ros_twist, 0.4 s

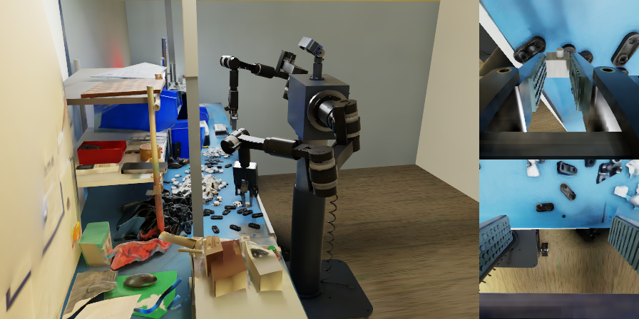R 324 -430 233, 2 1 -100, 1 -100 -1, 84. L 318 166 72, -9 -31 -95, 95 -32 1, 22. Camera 521 1776 857, -10 -93 -34, -99 10 0

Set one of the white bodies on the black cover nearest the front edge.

right_twist: {linear: {x: 0.000, y: 0.000, z: 0.000}, angular: {x: 0.00, y: 0.00, z: 0.00}}
right_gripper: {position: 0.084}
left_twist: {linear: {x: -0.026, y: 0.183, z: -0.010}, angular: {x: 0.00, y: -0.01, z: -0.63}}
left_gripper: {position: 0.015}
